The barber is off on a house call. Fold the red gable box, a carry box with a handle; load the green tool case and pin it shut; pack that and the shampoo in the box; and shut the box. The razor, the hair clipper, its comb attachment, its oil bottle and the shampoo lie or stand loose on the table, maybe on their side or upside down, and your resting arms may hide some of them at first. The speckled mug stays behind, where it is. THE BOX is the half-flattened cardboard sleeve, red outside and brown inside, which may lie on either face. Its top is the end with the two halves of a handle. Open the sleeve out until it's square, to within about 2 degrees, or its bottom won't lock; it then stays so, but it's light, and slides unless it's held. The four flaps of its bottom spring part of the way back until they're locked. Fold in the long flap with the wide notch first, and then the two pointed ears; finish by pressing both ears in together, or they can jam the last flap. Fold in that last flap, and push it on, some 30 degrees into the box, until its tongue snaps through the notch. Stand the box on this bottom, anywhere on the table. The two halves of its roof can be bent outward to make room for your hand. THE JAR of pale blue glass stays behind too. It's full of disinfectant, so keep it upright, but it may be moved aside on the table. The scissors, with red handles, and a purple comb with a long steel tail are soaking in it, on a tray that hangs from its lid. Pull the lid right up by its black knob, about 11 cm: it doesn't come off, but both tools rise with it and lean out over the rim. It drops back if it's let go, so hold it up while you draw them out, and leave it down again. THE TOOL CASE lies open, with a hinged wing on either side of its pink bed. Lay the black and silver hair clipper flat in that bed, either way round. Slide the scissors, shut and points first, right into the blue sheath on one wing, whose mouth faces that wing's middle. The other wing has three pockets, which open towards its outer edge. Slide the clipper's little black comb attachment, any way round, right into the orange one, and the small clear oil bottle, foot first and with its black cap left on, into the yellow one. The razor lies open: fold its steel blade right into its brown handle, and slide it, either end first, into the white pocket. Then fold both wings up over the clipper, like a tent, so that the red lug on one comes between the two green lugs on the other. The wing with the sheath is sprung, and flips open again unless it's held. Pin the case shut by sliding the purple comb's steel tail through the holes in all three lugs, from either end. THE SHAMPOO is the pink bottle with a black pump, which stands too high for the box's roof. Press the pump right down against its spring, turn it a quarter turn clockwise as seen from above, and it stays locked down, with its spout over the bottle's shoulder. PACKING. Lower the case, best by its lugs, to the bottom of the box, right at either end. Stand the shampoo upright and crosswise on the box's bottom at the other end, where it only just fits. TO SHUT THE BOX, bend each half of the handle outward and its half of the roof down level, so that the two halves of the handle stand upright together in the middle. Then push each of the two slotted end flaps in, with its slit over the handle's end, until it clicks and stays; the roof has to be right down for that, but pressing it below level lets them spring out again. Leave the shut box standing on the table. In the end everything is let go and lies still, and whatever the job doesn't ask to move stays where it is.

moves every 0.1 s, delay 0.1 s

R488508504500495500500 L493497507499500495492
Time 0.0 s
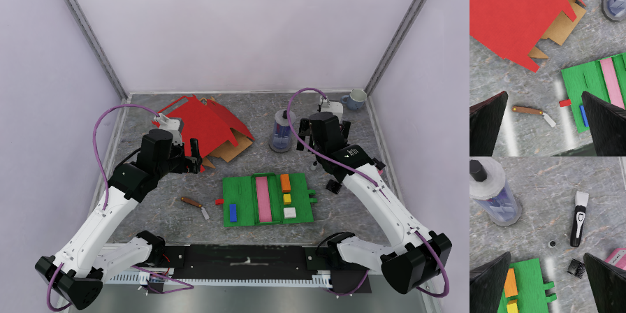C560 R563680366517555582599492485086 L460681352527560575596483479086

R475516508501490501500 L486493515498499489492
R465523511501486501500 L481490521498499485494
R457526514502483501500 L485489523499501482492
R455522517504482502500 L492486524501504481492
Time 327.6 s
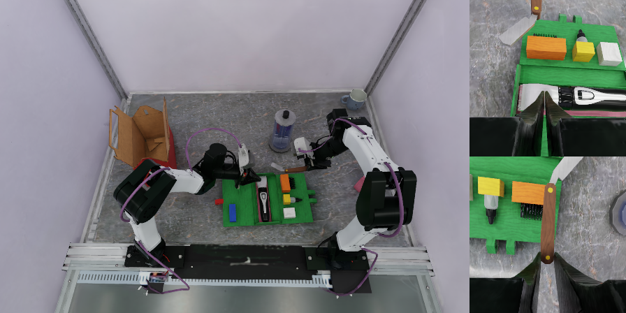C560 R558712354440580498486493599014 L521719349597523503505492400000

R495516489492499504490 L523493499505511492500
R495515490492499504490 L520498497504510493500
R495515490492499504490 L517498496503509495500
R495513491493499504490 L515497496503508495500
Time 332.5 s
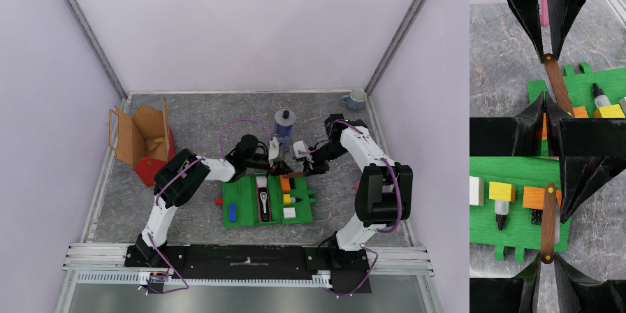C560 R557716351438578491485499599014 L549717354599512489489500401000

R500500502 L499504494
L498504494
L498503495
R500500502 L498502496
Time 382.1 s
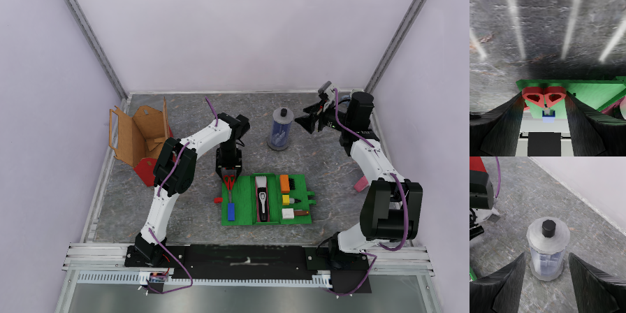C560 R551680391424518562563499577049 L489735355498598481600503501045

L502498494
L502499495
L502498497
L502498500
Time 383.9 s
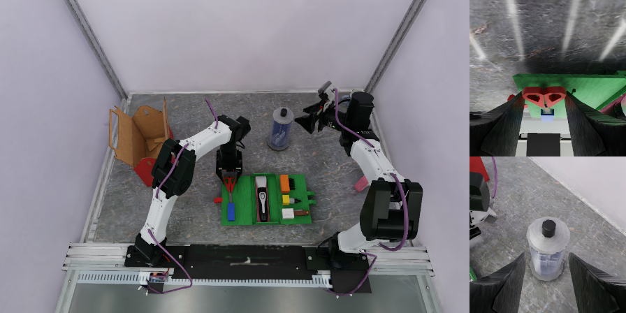C560 R551680391424518562563499577049 L490734353498598481600502502045

hold
hold
L500500500500500500490
L500500500500500500489
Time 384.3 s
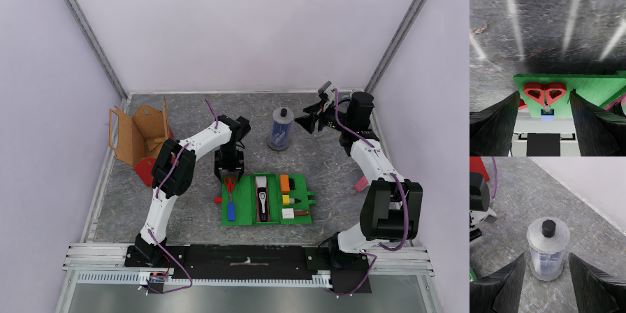C560 R551680391424518562563499577049 L490734353498598481600502502055

L500500500500500500492
hold
hold
hold
L500500500500500500515
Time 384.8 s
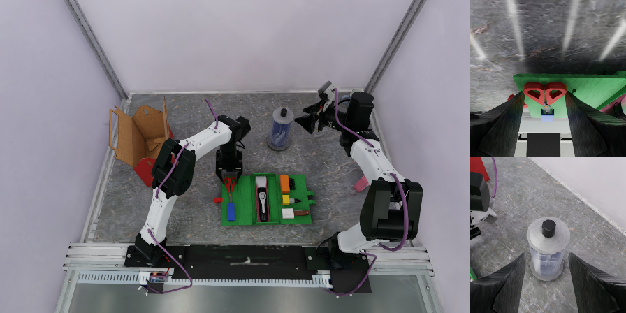C560 R551680391424518562563499577049 L490734353498598481600502502047

L500500500500500500515
L500500500500500500511
hold
hold
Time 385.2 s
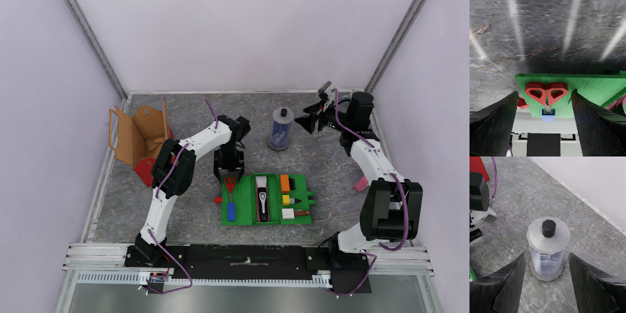C560 R551680391424518562563499577049 L489734353497598482600503502061

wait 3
L501500508504500500500
L501500516507500500500
L501499524510500500500
L502498531513500499500
L503497528512500499500
L503497530512500499500
L502497529512500499500
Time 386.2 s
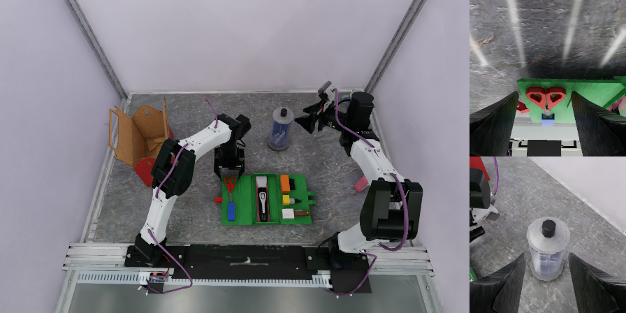C560 R551680391424518562563499577049 L490734357498599488600502501061

L501497528511500500500
L499499524509500501500
L499499517507500501486
L499501511506500501486
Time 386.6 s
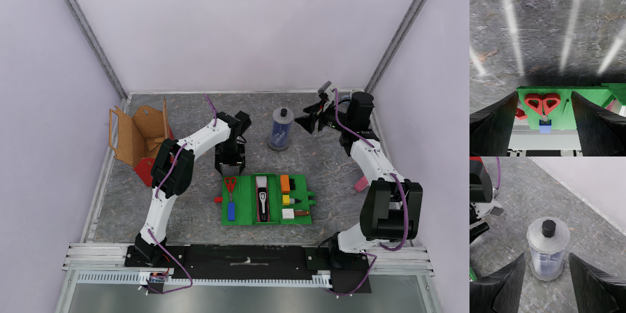C560 R551680391424518562563499577049 L491733362499600495600501502058

L498503506504500501474
L498503502504500501483
L497503499503500502473
L497503497503500502483
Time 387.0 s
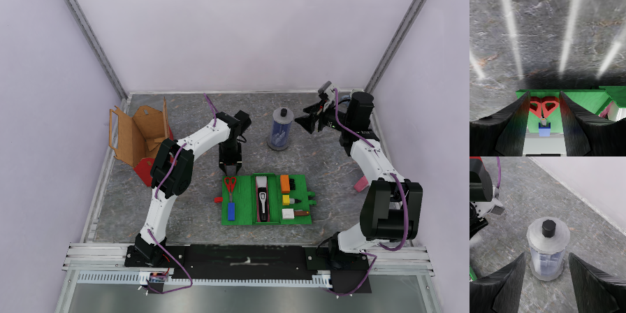C560 R551680391424518562563499577049 L491734362500600496600500502028

L497503501503500502488
L498503502503500502500
L499502503503500502500
L499502503
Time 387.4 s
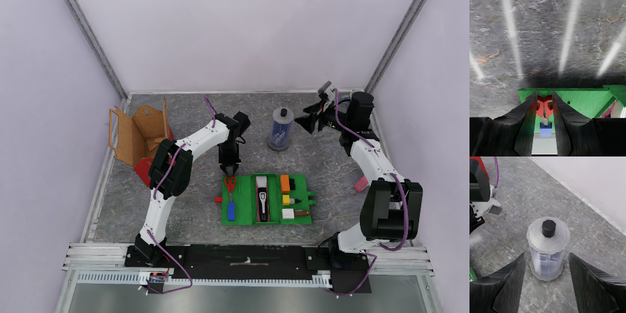C560 R551680391424518562563499577049 L490734362500600497600500503017

L499502502
L498502502
L499502501
hold
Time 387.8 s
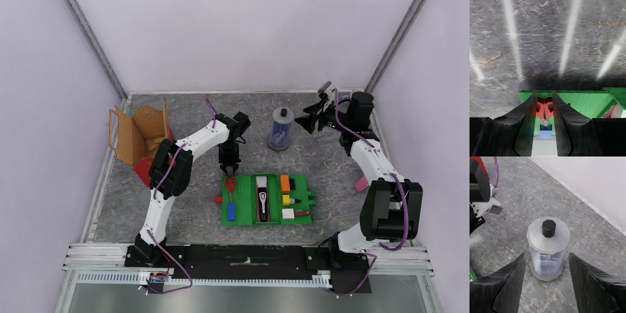C560 R551680391424518562563499577049 L490735362498600498600502503017

hold
hold
hold
hold
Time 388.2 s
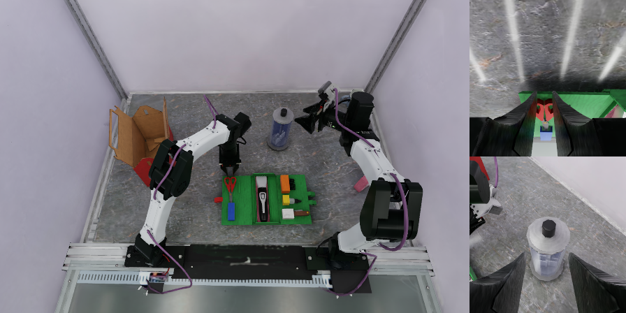C560 R551680391424518562563499577049 L490735362498600499600502503017

L500500496
L500500493
L500500489
L501500488499501500500
L502500488
L502500489
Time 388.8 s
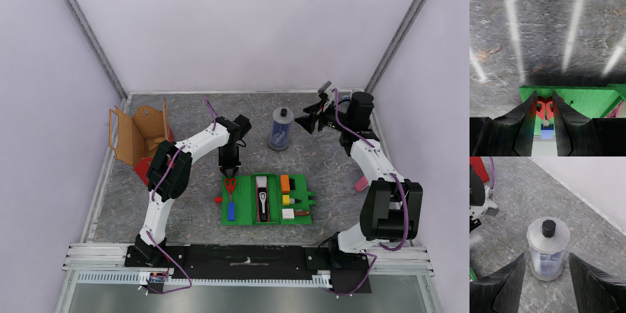C560 R551680391424518562563499577049 L490734359497600499600503502017

L502501488
L502501488
L502501492
L502501492
